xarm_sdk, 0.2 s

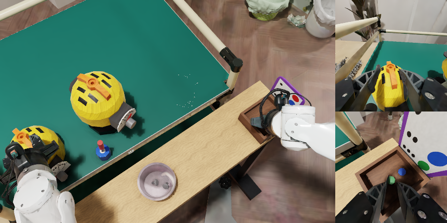R 341 -397 -4, 38 -26 -89, -57 -82 0, 26. L 591 250 145, 86 3 -52, 6 -100 5, 44. Camera 141 101 964, 36 -23 -90, -54 -84 0
right.set_servo_cartesian([340.5, -397.0, -4.0, -179.8, -27.0, -34.8])
right.set_gripper_position(261)
left.set_servo_cartesian([591.4, 249.6, 144.8, 174.9, -58.8, 7.9])
left.set_gripper_position(437)

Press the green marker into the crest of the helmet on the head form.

right.set_servo_cartesian([341.9, -397.2, -5.6, -179.7, -27.1, -35.2])
right.set_gripper_position(0)
left.set_servo_cartesian([591.2, 249.8, 144.6, 174.9, -58.8, 7.8])
left.set_gripper_position(440)
